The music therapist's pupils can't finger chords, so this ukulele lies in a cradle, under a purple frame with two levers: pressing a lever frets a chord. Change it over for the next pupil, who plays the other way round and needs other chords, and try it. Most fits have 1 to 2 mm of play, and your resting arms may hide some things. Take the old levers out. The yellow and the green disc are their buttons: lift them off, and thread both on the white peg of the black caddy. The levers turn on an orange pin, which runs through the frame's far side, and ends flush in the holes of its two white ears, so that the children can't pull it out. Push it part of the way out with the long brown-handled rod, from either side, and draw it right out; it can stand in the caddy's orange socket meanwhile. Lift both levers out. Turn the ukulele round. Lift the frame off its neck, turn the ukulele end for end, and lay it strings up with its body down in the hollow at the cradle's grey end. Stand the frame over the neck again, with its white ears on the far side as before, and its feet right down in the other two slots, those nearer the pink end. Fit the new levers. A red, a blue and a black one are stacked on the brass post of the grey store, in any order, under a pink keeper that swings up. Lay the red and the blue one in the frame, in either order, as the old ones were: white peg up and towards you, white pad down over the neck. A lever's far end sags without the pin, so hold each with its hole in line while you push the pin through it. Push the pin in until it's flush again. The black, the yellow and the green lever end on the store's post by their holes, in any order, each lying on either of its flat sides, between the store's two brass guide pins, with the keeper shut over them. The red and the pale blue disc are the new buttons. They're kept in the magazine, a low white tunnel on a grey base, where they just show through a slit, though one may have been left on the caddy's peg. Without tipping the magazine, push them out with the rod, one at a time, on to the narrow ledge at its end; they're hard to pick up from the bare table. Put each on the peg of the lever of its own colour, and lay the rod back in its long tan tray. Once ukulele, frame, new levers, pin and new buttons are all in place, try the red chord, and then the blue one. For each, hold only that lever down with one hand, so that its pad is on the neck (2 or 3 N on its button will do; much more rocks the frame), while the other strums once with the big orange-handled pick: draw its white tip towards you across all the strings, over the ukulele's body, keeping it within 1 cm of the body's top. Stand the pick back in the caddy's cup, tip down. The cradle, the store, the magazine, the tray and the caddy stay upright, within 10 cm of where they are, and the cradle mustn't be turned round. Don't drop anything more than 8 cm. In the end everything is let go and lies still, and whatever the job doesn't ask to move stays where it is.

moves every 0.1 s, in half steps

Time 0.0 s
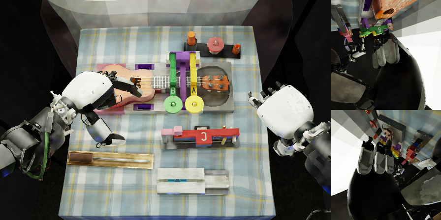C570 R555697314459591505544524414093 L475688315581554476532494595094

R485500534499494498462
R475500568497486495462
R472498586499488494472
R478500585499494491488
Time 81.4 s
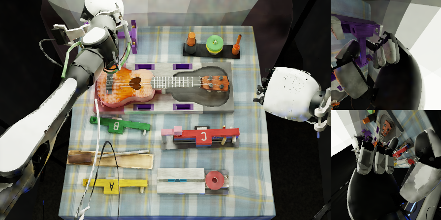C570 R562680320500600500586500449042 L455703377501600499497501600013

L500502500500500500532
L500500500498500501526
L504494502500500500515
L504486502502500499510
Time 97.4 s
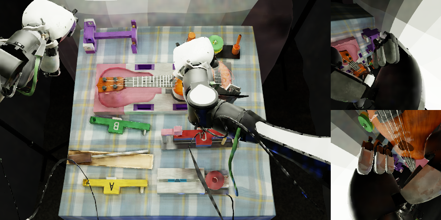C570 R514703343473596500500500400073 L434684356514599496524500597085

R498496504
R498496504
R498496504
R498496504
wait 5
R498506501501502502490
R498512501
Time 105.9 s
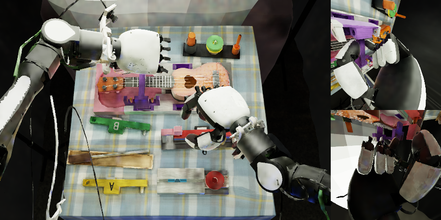C570 R509691310413548490516509402034 L482693348503600499600497501013

L500508504
L500506504
L500506504
L499502505
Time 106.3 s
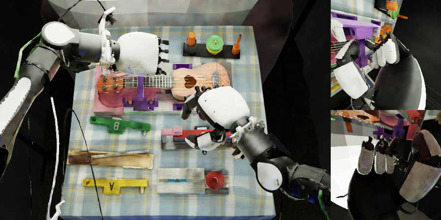C570 R509691310413548490516509402034 L481695348502600499600498501013

L500496507
L501494506
L503492505
L503492505
L503492505
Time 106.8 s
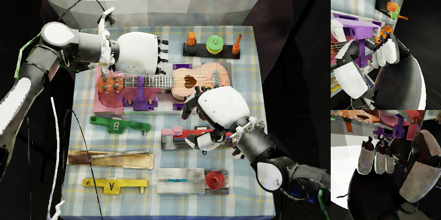C570 R509691310413548490516509402034 L481695349502600499600498501013

L503492505
L502496503
hold
hold
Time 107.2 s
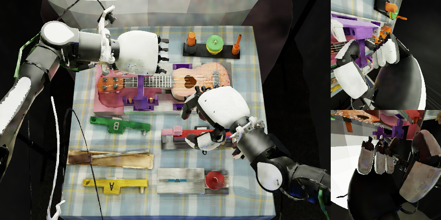C570 R509691310413548490516509402034 L481695349503600500600497502013

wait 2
L504498502499502498491
L506498503
L506502503
L504508500
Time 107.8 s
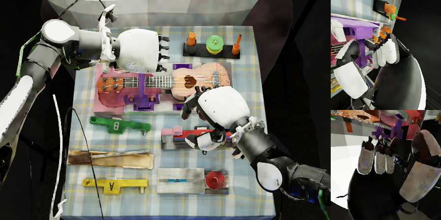C570 R509691310413548490516509402034 L482694350504600500600496501013

L502512499
L499516498
L499516498
L498516497
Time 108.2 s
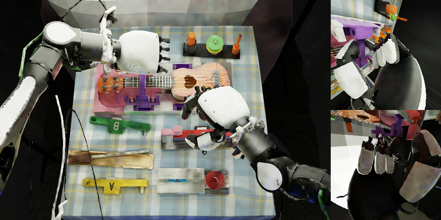C570 R509691310413548490516509402034 L482696350504600500600496501013

L501514497
L498514497
L501510497
L501508497
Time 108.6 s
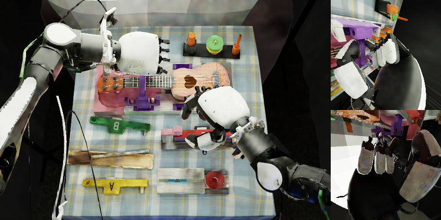C570 R509691310413548490516509402034 L482697350504600500600496501013

L501506497
L502504496
L503504498
L502504499
L502504499
L503502498
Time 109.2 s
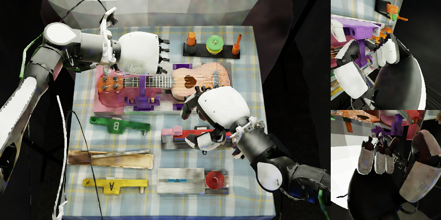C570 R509691310413548490516509402034 L482697350504600500600496501013

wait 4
L499500498
hold
L501500497
L501502497
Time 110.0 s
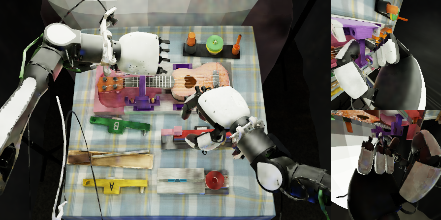C570 R509691310413548490516509402034 L482697350504600500600496501013

L500504496
L500506496
L500508496
L501508497
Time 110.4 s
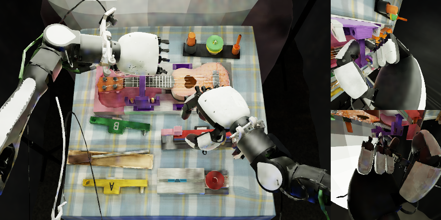C570 R509691310413548490516509402034 L482697350505600500600495501013

L501508497
L501506497
L501506497
L501508497
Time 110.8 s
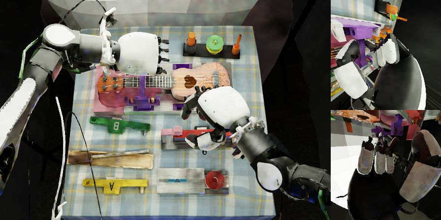C570 R509691310413548490516509402034 L482697350505600500600495501013

L502506496
L502506496
L501506497
L501504497
L501504497
L501504497
L501504497
L501504497
L501504497
L501504497
L501504497
L501500497
L501494497
L502488499
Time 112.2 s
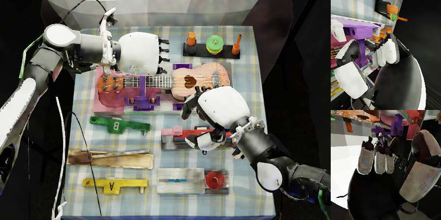C570 R509691310413548490516509402034 L482697350504600500600496502013

L500484500
L500484500
L500486500
L497488499
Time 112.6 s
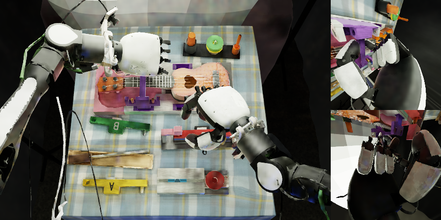C570 R509691310413548490516509402034 L482697350503600501600497501013

L496488500
L496490500
L496490500
L496492500
L496492500
L498494501
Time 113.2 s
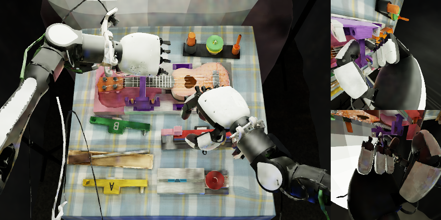C570 R509691310413548490516509402034 L482697350503600500600497501013

L502494499
hold
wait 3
L500504500
L500508500
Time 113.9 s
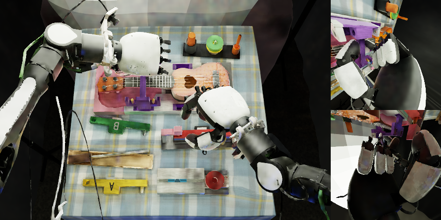C570 R509691310413548490516509402034 L483697349504600500600496501013

L500512500
L496514500
L497514499
L498514501
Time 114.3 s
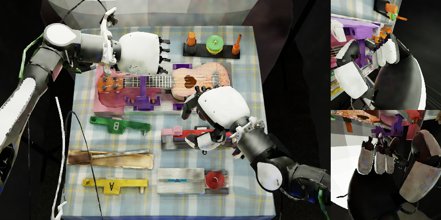C570 R509691310413548490516509402034 L482697350505600500600495501013

L500512500
L501510497
L501508497
L499508498
L499508498
L499508498
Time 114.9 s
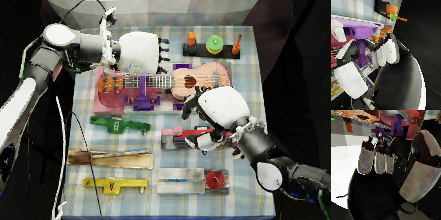C570 R509691310413548490516509402034 L482697350505600500600495502013

L499506498
hold
hold
hold
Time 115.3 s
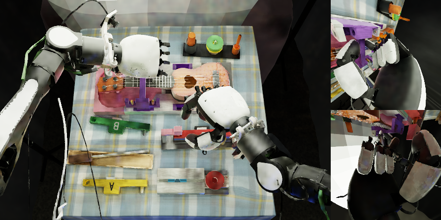C570 R509691310413548490516509402034 L482699350503600500600497501013

hold
L500506500
L502514499
L502516499
L504512500
L504506500
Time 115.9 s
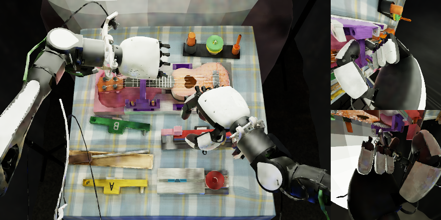C570 R509691310413548490516509402034 L482701350504600500600496501013

hold
hold
hold
R487508498 L502500499500500500522
R476516495 L502500499500500500522
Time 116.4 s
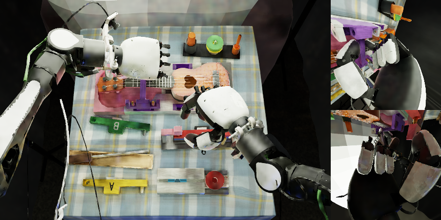C570 R508692310413548490516510402034 L482701350504600500600496501015

R468518493 L502498499500500500519
R470518492 L498498501500500500512
R479512496 L497494502500500500508
R490508499 L497490502500500500506
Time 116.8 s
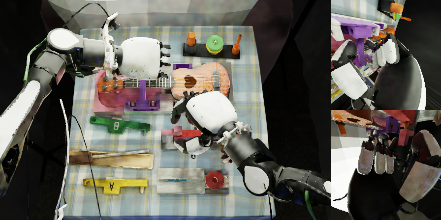C570 R503694308413548489517509402034 L483701349504600499600496501024

R497504502497500499477 L498468501501500502505
R499502503497500499477 L499448503503500501505
R501502502500500500484 L502456503503500498505
L496478505503498498505
